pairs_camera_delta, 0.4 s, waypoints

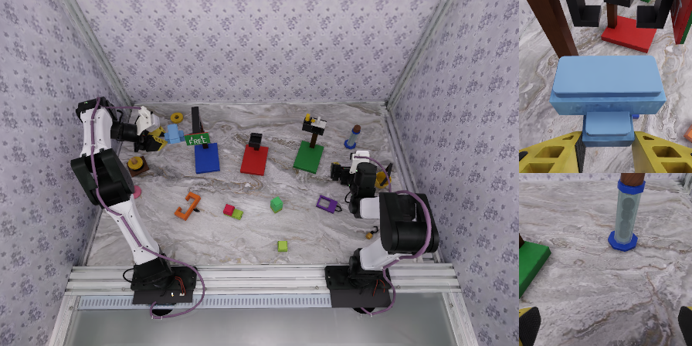R 334 -29 1041, 9 -54 83, 100 5 -8, 93. L -322 -116 962, 77 10 63, 25 86 -44, 31. Camera 957, -1 -50 -86

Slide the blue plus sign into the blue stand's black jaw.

R: position x=+0 y=+0 z=+0 rotation rx=+0.1 ry=+0.0 rz=+0.0 | L: position x=+9 y=+0 z=-7 rotation rx=-2.1 ry=+3.2 rz=-2.2 grip=-11
